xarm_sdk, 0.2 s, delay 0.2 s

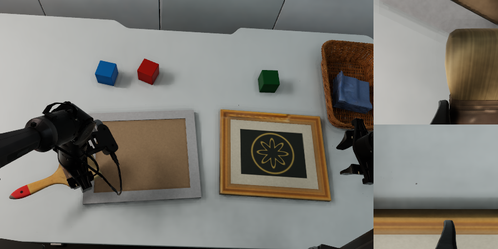R 274 -462 66, 0 16 -99, -100 5 1, 63. L 226 233 84, -14 26 -96, -86 -51 -1, 73. Camera 3 1 852, 42 -5 -91, 0 -100 6
right.set_servo_cartesian([274.4, -462.1, 65.8, 179.4, 9.4, -92.7])
right.set_gripper_position(535)
left.set_servo_cartesian([226.3, 233.1, 83.8, -179.4, 17.2, -59.2])
left.set_gripper_position(626)

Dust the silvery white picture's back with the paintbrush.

right.set_servo_cartesian([274.4, -462.0, 65.8, 179.4, 9.4, -92.9])
right.set_gripper_position(538)
left.set_servo_cartesian([364.8, 208.7, 109.2, -179.8, 2.7, -47.0])
left.set_gripper_position(282)
